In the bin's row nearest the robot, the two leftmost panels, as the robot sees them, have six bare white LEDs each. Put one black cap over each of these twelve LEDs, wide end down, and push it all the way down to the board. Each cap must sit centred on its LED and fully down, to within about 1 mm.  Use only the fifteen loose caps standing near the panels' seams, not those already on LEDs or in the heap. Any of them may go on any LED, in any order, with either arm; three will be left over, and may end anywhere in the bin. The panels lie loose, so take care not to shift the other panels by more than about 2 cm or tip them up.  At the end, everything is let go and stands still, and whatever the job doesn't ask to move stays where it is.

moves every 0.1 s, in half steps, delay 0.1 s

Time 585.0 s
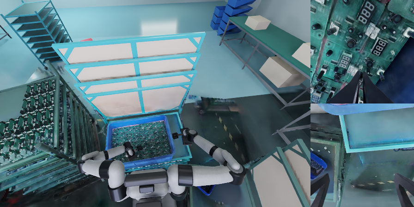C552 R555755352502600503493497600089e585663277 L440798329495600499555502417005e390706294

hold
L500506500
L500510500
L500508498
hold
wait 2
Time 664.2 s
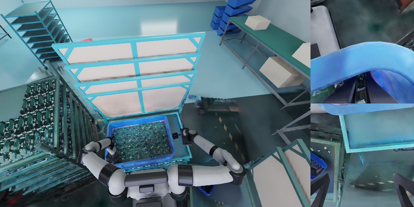C552 R555755352502600503493497600089e585663277 L399798314480586453403490523012e398686302

L499496508507500511500
L499496508505500506500
L500498504
hold
hold
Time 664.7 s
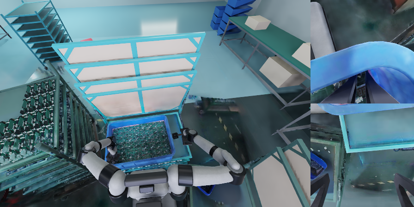C552 R555755352502600503493497600089e585663277 L399797314475586456404484523012e398684302

hold
hold
hold
hold
L502502502500500500494
L506506504500500500494
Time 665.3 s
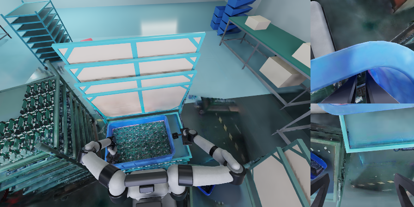C552 R555755352502600503493497600089e585663277 L399797314475586456404484523009e398684302

L505506506
L504504504500500500505
L500504500498500500505
L500504498498500500505
L500504498498500500505
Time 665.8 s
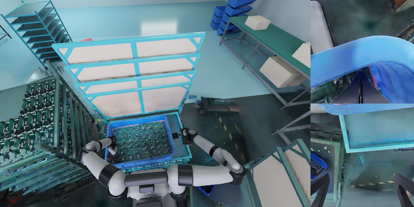C552 R555755352502600503493497600089e585663277 L399797315474586456404483523000e399684303

L502502498498500498505
L500502498500500500505
L500500498500500500505
L500500500500500500505
L500500500500500500505
L500500500500500500505
L502502500500500500505
L502504500500500500505
L502502498500500500505
L502502500500500500505
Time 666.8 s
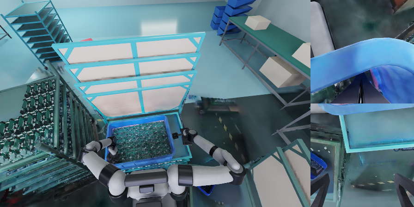C552 R555755352502600503493497600089e585663277 L400798315475586456404484523000e399685303

L500500502500500500505
L500500500500500500505
L502500500500500500505
L500500500500500500505
L502500500500500500505
L500500500500500500505
L500504500500500500505
L500506500500500500505
L500508498500500500505
L498508498500500500505
L498510498502500500505
L498510498502500500505
